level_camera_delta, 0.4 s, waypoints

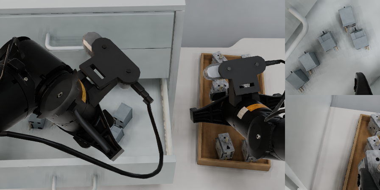R 153 648 484, -16 60 78, 98 0 21, 25. L -68 536 353, 16 92 36, 68 17 -72, 32. Camera 765, 1 80 60, 100 -1 0

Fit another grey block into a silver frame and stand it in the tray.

R503507498497500499475 L519530507484467491501
